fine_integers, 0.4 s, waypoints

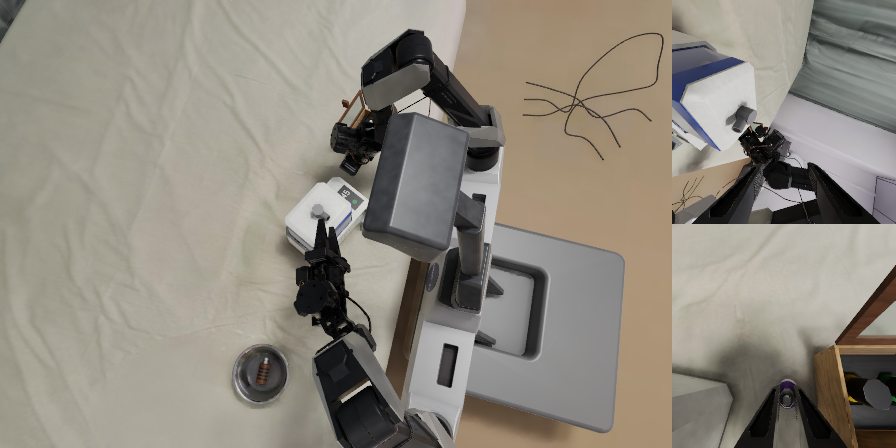R 299 -275 51, 34 -9 -94, -27 -96 -1, 12. L 283 -6 282, 31 -94 -16, 43 -1 90, 42. Camera 207 206 1051, 7 -28 -96, -97 -26 0
29905,-27530,5137,30243,-4172,5524,1167,28296,-611,28156,16115,6239,-678,4188

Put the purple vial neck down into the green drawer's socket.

29682,-27415,9119,30255,-4159,5462,40,28299,-615,28148,16115,6245,-676,4218
